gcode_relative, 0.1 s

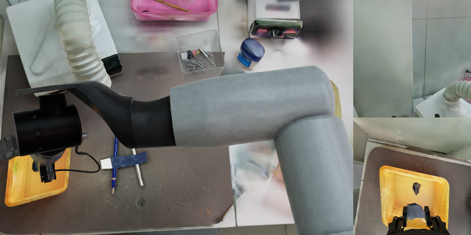R 286 191 92, 0 28 -96, 98 20 6, 31. L 464 340 239, 93 -24 -29, -25 -97 0, 71. Camera 156 -12 856, 26 -7 -96, -5 -100 6

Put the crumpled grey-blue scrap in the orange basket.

T1 G91 G1 X1.9 Y2.9 Z-9.1 A1.2 B0.2 C-2.6 S0.0
